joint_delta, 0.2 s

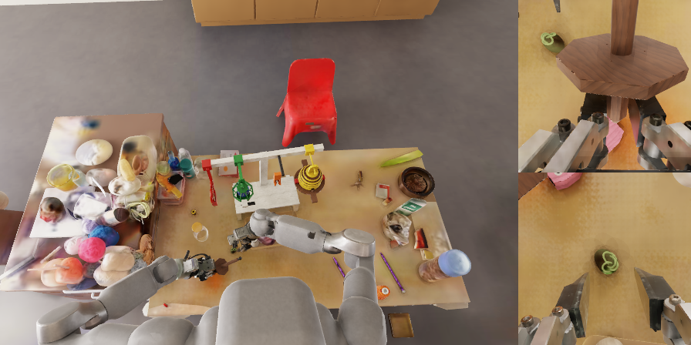R joints -12 71 -55 78 1 -27 -49, 380 112 58, -7 40 -91, 93 36 9, 41. L joints 35 -20 48 -103 -22 3 24, 284 184 69, 15 -58 -80, -98 -18 -5, 17. Camera 32 10 1451, 46 -1 -89, -4 -100 -1

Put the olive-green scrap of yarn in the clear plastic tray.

R494508498488497504507501 L500500500500500500500483
